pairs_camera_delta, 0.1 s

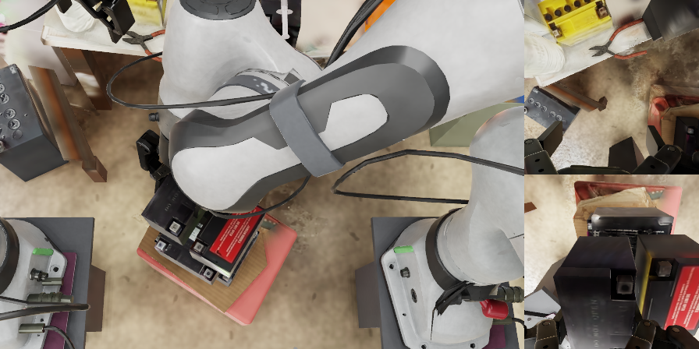R -118 34 741, -22 55 80, 86 50 -11, 62. L -250 -224 757, -8 29 95, 86 51 -9, 88. Camera 1216, 7 -29 -95

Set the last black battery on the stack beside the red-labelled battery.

R: position x=-3 y=+4 z=+12 rotation rx=+0.1 ry=-1.1 rz=+0.7 grip=-40 | L: position x=+0 y=+0 z=+0 grip=+1
